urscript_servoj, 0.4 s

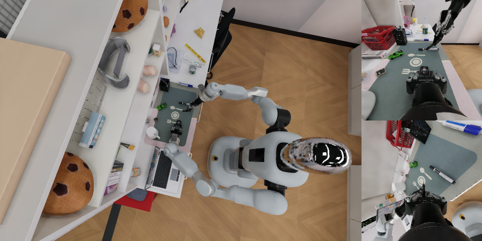R joints -68 49 34 103 141 -30 64, 492 -310 95, 52 39 -76, -65 -41 -64, 14. L joints 9 -87 52 -34 -35 0 51, 548 -210 12, -5 -80 -60, -100 6 0, 37. Camera 499 99 1447, 2 -23 -97, -99 -15 1
servoj([-1.1837, 0.8506, 0.5955, 1.7988, 2.4536, -0.5218, 1.1134]) # right
rq_move(221) # right
servoj([0.1634, -1.5141, 0.9083, -0.5962, -0.6176, 0.0063, 0.8943]) # left
rq_move(162) # left

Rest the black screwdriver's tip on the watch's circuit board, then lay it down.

servoj([-1.2389, 0.7096, 0.5153, 1.8056, 2.0122, -0.6041, 0.7555]) # right
rq_move(255) # right
rq_move(189) # left
